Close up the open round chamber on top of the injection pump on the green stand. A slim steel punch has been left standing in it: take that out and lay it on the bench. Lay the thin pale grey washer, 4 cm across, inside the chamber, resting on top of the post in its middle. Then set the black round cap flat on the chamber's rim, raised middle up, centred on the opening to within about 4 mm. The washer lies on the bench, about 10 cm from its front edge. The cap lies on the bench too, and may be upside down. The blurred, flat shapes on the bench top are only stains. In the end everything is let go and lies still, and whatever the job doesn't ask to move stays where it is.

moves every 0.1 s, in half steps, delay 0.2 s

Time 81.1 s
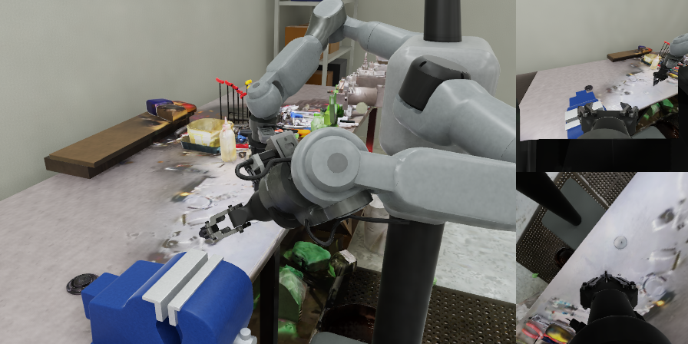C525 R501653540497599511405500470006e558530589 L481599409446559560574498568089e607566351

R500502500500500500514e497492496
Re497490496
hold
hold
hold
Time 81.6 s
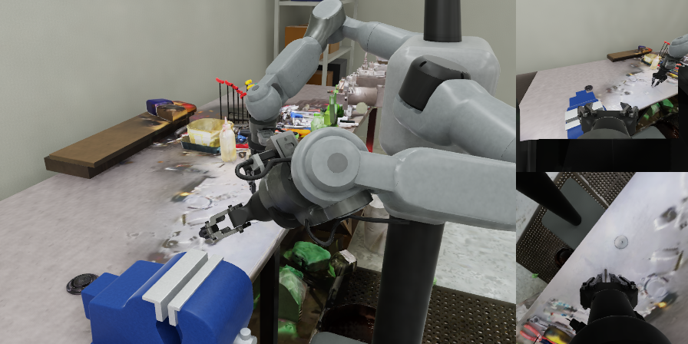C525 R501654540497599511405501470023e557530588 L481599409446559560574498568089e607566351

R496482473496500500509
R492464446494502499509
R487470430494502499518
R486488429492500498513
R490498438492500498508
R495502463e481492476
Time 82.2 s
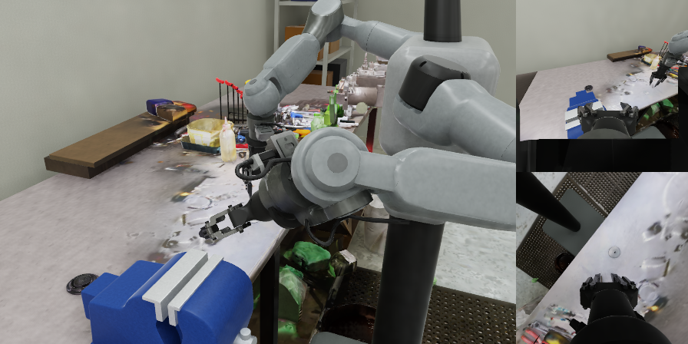C525 R499649530498600507404500471038e555529585 L481599409446559560574498568089e607566351

R496502469496500498513e483490477
R492498473498500499512
R493498471498502499508
R496500473
R498502478498500499500
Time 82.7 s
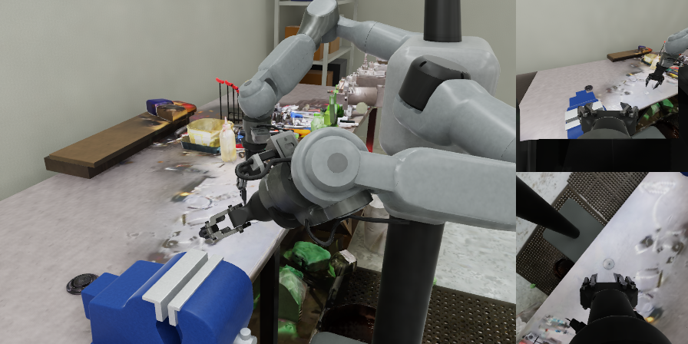C525 R497649519499600503404500472054e550529580 L481599409446559560574498568089e607566351

R499500481
R500500484496500498500
R500500484
R499502486e491492486
R499502488e491490486
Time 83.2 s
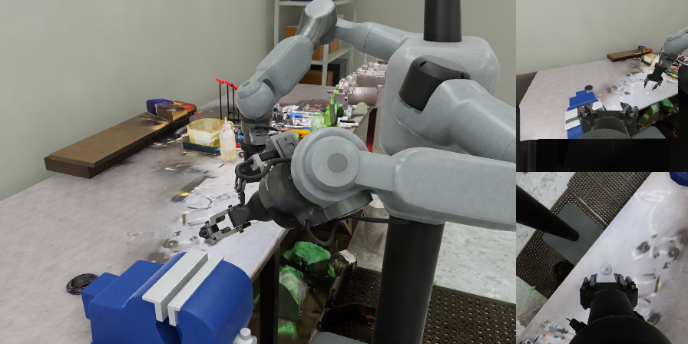C525 R497649515500600501404500472055e548530577 L481599409446559560574498568089e607566351

R496500498
hold
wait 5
R500512500
R499520497
R503524499
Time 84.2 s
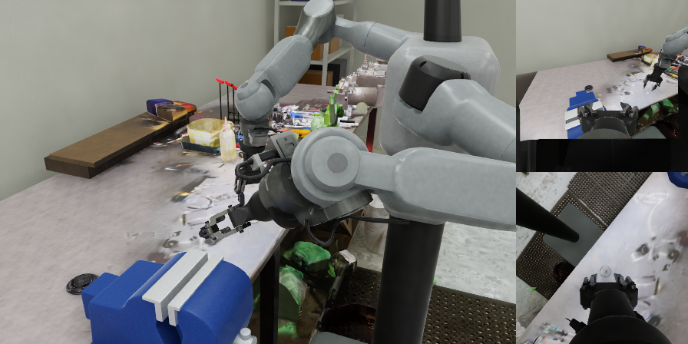C525 R496649513500600501404500472055e547529576 L481599409446559560574498568089e607566351

R503520499
R503518499
R503514499
R502514501
R500516500
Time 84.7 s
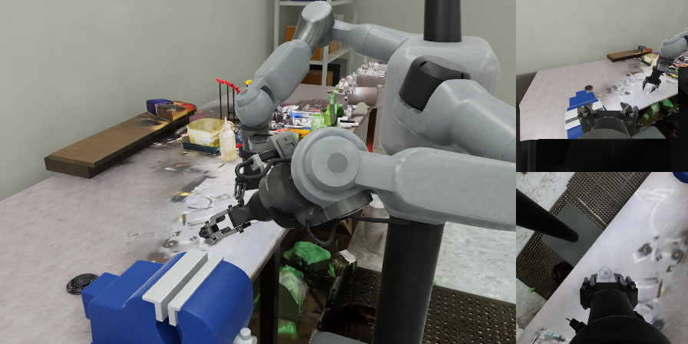C525 R496654513500600500404500472055e546532575 L481599409446559560574498568089e607566351

R503514499
R503508499
hold
hold
hold
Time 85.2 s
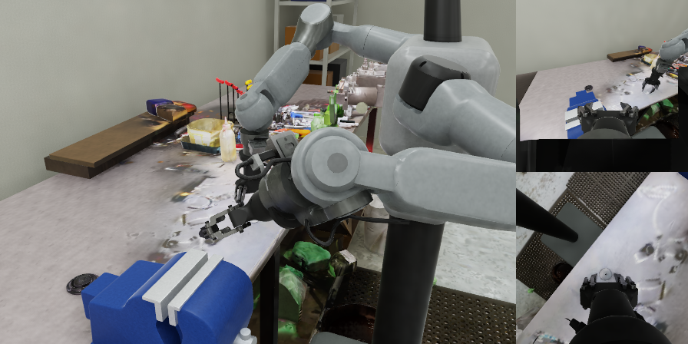C525 R496656513500600501404500472056e546533575 L481599409446559560574498568089e607566351

hold
R500504500
R502504501
R502504501
R502504501
R502504501
R502504501
R502504501
R502504501
R502504501
R502504501
R502504501
R502504501
R502504501
R502504501
R502502501
R502500501
R502500501500500500474
R502500501500500500474
R502502501500500500482
R502502501500500500490
R502502501500500500490
R502502501500500500490
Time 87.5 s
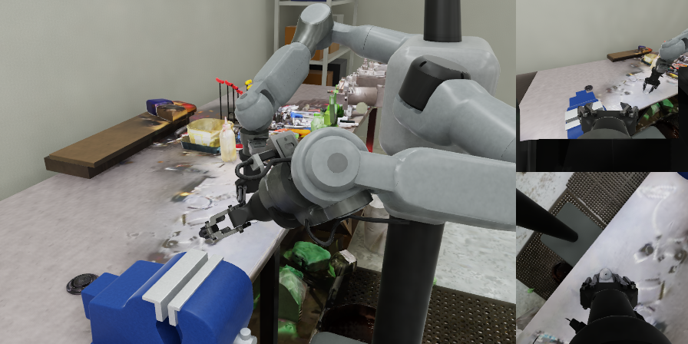C525 R496656513500600500404500472041e546533575 L481599409446559560574498568089e607566351

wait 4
R502488501
R502474501
R520440518
R538414531500504500490
R551410550500508500490
R558416558500508500490
R565420562500510500490e583420544
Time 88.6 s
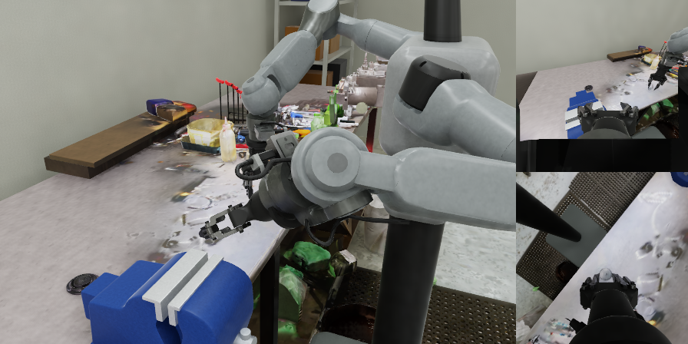C525 R502645517501600501404501473041e553525580 L481599409446559560574498568089e607566351

R565422562500510500490e588416535
R562420567504510500490
R565422564503510499490
R566422560502510501490
R566422560502510501490e616442521
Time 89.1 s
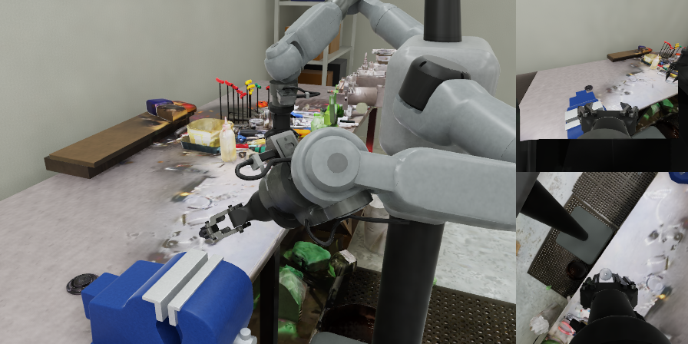C525 R519626532503600502402503481041e573509591 L481599409446559560574498568089e607566351

R566422560502510501490e621440510
R565422564502512501490
R566422560502512501490
R563422556501512503490e630472499
R564422554501514503490e633474489
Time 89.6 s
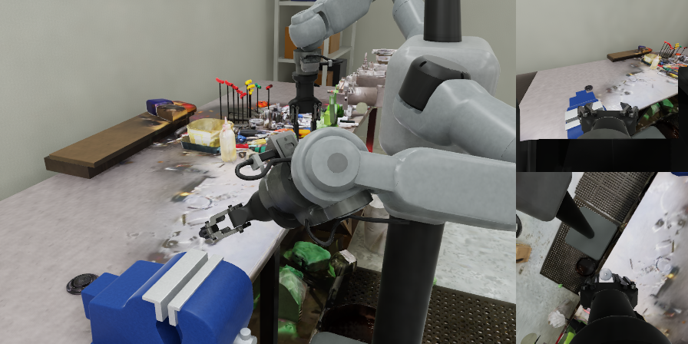C525 R537608548505600504401505490041e602498596 L481599409446559560574498568089e607566351

R567420558503516504490
R567422554500514504490
R566424551500514504490e625512483
R565424548500518504490e629466433
R569420550501520503490
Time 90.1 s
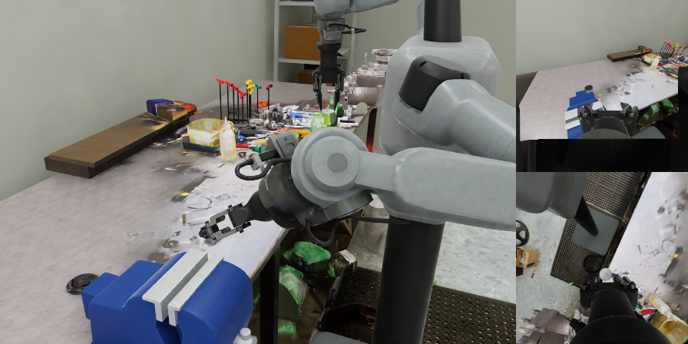C525 R555589562506600504400506502041e633496594 L481599409446559560574498568089e607566351

R570416555504522505490
R572416556504522505490e603428333
R574418557504524505490e579426309
R576418561507528504490
R577418559507528504490
